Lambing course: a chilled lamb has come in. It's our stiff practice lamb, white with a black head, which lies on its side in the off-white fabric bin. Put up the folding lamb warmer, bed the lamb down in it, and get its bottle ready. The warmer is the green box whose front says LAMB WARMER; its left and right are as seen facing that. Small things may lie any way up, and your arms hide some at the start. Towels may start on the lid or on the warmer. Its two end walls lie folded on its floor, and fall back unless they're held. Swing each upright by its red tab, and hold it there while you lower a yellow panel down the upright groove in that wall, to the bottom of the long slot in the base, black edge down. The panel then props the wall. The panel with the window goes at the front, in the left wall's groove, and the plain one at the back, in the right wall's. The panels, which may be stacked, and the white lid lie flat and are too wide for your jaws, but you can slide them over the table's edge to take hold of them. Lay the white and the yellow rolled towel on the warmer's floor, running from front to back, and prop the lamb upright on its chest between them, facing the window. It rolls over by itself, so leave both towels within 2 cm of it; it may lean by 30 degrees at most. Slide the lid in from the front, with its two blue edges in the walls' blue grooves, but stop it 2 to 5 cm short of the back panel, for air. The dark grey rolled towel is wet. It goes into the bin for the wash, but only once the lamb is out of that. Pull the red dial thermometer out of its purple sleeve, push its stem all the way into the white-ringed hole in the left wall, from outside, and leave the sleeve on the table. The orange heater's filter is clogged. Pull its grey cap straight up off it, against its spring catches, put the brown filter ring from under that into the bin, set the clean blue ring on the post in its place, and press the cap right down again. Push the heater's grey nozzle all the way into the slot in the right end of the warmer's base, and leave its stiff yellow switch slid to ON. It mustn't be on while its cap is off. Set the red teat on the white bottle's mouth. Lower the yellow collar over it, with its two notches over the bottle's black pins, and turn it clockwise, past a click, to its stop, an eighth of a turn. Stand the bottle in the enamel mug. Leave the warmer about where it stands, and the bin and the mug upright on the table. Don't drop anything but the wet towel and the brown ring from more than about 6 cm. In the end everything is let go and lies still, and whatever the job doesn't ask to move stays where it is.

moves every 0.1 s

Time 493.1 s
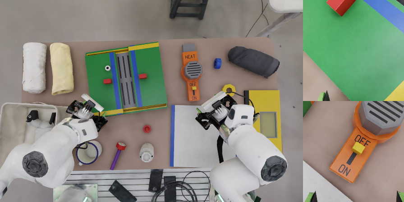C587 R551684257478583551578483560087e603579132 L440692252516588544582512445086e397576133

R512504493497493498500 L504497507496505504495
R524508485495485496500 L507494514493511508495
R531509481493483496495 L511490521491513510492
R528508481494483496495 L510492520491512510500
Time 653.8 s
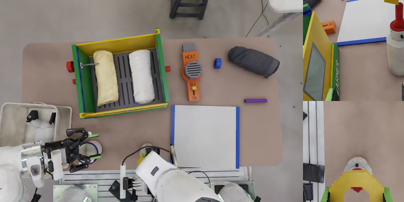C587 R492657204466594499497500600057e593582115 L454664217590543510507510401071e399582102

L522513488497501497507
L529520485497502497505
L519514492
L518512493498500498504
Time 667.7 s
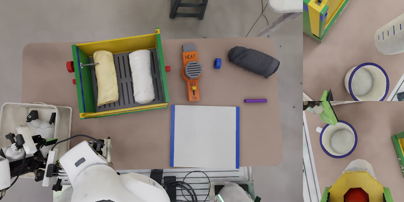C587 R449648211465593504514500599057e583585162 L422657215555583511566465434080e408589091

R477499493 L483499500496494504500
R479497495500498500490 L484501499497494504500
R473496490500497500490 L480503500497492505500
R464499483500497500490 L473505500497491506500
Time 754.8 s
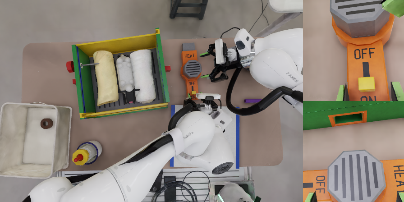C587 R547689294432573498499502600087e622600187 L545698264494571570600501508050e444610179

R507478493496514494500 L494469461504497501500
R501487492496513495500 L487482465508495501500
R496500496497511497500 L487498473508496501500
R498498497497512497500 L486498474509495501500
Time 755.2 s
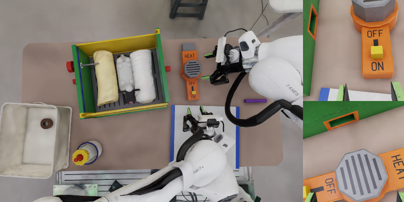C587 R548683291437577506518507598087e616592179 L541690250488564576599502514050e443602170

R498494495497513495500 L481494473511493502500
R497495494498511495500 L484498475510495502500
R496497495497511496500 L485501474510495502500
R499498496496513496500 L482499476511494502500
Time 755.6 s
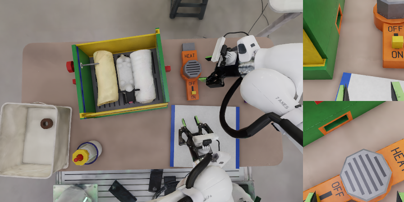C587 R547681289443581512535511593087e610588173 L534689239479551583597502523050e444599164

R499497497497510496500 L484498477511495502500
R497498495498511495500 L486498473511495501500
R499500496497513496500 L482498476511494501500
R500501495497511496500 L484499478509495502500
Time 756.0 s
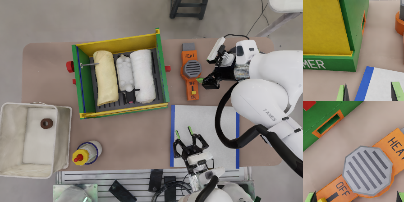C587 R546680287450585518551512585087e605585168 L528688228472537589595501530050e446598159

R497500494497512495500 L494500487505498501500
R499501495496515494500
R498503492496517493500 L499501506
R497504492495517494500 L500502501
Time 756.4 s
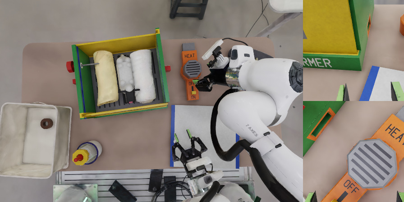C587 R545681284461590522569513571087e601583163 L527688227470534589595501532050e447599158

R499506493495517493500 L501502499
R499507494495517493500
R499507493496517493495
R499507492496517494495
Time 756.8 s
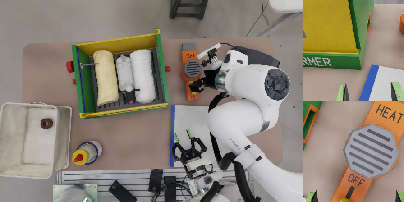C587 R544684281475594523586510550084e598583162 L527688226470534589595501532050e447599158

R499508492496517494495
R499508493496517494500
R499504497498510496500
R498503498498509496500
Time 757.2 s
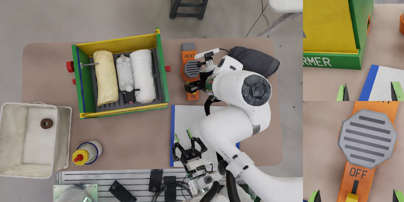C587 R543686278486597522595506532080e597583162 L527688226470534589595501532050e447599158

R500504497497511497500
R498505496497510496500
R498505497497510496500
R499504497497511496500
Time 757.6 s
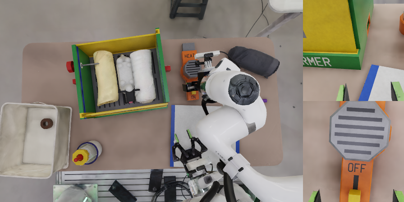C587 R543688275495598519599502516080e597583163 L527688226470534589595501531050e447599158

R497504497497510496500
R499503498498507497500
R500501500499503499500
hold
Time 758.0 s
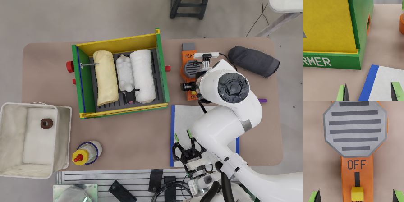C587 R543689274499599517600500508080e597584165 L527688226470534589595501531050e447599158

hold
hold
hold
R500515503
R500530505
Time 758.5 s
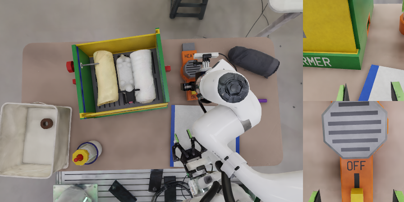C587 R543692275499599517600500508080e598585167 L527688227470534589595501531050e447599158

R499528506
R500524506
R500521505
R498532505
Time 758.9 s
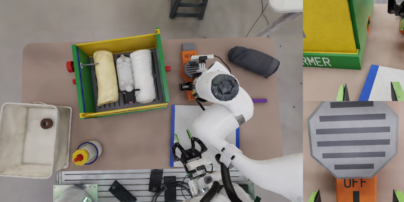C587 R543704276499599517600500508080e599588174 L527688227470534589595501531050e447599158

R499534508
R500517506501500499460
R499503503501500499460
R499496500500500499460
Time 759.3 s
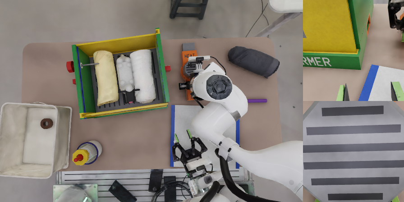C587 R542710278499598517600499509063e600591180 L527688227470534589595501531050e447599158

R501499500500500500460
R500501500500500500460
R500500501500500500460
R500500500500500500460
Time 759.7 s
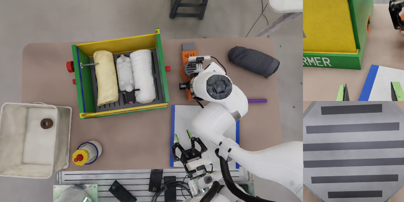C587 R542710278499599517600499509052e600591179 L527688227470534589595501531050e447599158

R500500500500500500460
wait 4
R505500502500492500490
R509499503500484500490
R512499503500482501490
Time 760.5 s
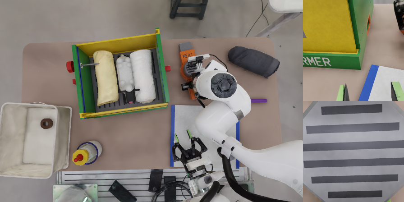C587 R545710279497598517597499523052e602591180 L527688227470534589595501531050e447599158

R511498501499482501490
R509498501499482501490
R509497503500482500490
R509498505500482500490
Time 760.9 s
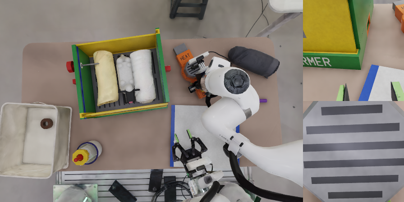C587 R550710280493599515587499549052e606591180 L527688227470534589595501531050e447599158

R507497505500482501490
R508498506500482501490
R509497506500482500490
R507498507500482500490
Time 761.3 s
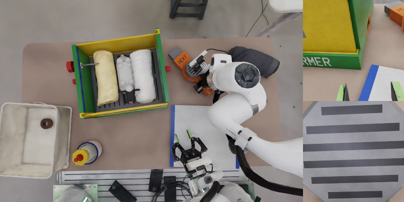C587 R553710283489599513571499571052e610593181 L527688227470534589595501531050e447599158

R505497508499482501490
R506498508499483501490e506505506
R506498508500482500490e505505506
R504498508500482500490
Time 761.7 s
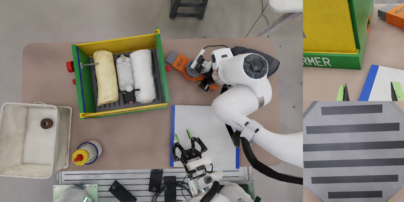C587 R556710286486599509549499587052e613595184 L527688227470534589595501531050e447599158

R504499509500482500490
R505499511500482501490
R504498510500482500490
R501498509499482500490
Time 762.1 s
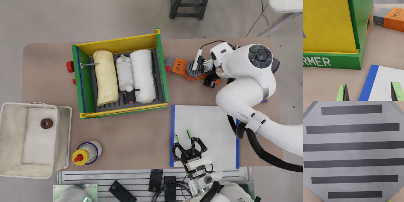C587 R558710290484599505524499597052e617599188 L527688227470534589595501531050e447599158

R501499510499482500490
R501499506500490500490
R500499505500491500490
R499500504500488500490
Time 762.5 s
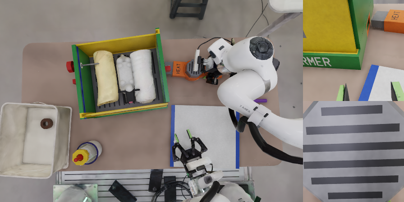C587 R558710293483599502506499600052e619603192 L527688227470534589595501531050e447599158

R499500506499489500490
R500500507500489500490
R499501506500487500490
R499501505499488500490
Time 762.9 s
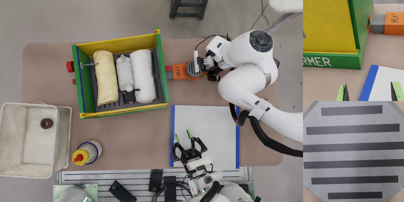C587 R558710295483598499488499599052e620606195 L527688227470534589595501531050e447599158

R501501503499494500490
hold
hold
hold
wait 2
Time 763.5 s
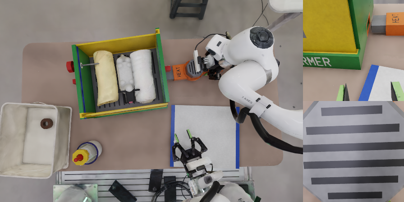C587 R558710296483598498485500599052e620607196 L527688227470534589595501531050e447599158

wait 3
R497501498
R495501498
R491501497
R489501497
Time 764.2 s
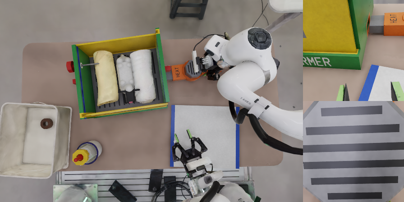C587 R557710295483598498485499599052e620607196 L527688227470534589595501531050e447599158

R485501497
R483501497
R485501498
R483501498
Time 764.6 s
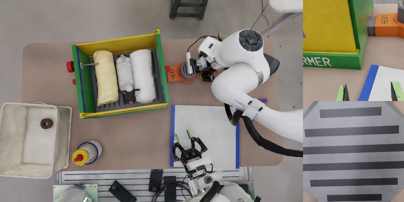C587 R551710294483599498485500599052e618607197 L527688227470534589595501531050e447599158

R491500500
R490500500
R490500500
R492500500
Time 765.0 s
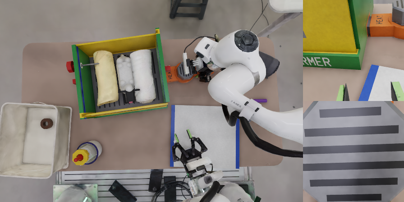C587 R548710294483598498485500599052e617608197 L527688227470534589595501531050e447599158

R493500501
R491500500
R491500500
R495500501
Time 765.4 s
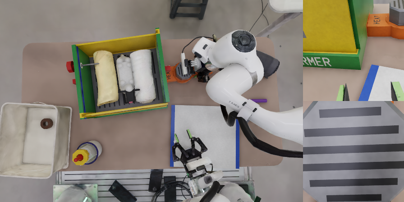C587 R547710294483599498485500599052e616608197 L527688227470534589595501531050e447599158

R495500501
R495500501
R495500501
R495500501
R495500501
R495500501
R495500501
R495500501
R495500501
R495500501
R495500501
R495500501
R495500501500500500520 L485499497501503506500
R495500501500500500521 L470498493502506512500
R495500501500500501521 L471497493503505510500
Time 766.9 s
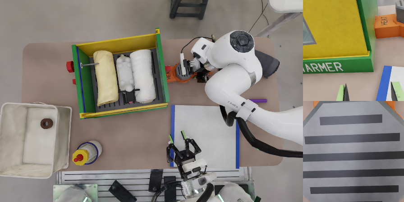C587 R545711293483599498485500599063e615608198 L520688225471530591596510527050e444596156

R498499502500500500514 L474495493502505510500
R502498501500500500505 L473497494502506512500
L473498495502505510500
L473497493502506510500
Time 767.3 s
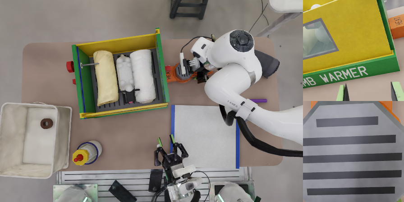C587 R545710294483599498485500599072e615608198 L510687222474523594595525520050e438591152

L472496494502506512500
L473498495502505510500
R503485500 L477498494502505508500
R505470500 L480496495502505509500
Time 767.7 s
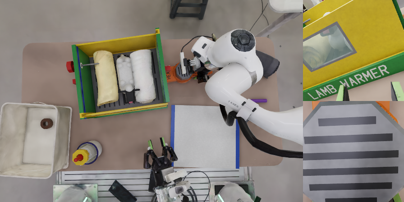C587 R546707294483598498485499599072e615607197 L500686220478517596591538514050e433587149

R507460500 L473498494502505511500
R508472486498501498500 L472498489502506512500
R509485473497503497500 L475497488502506512500
R509492471498503497500 L480498489502505510500
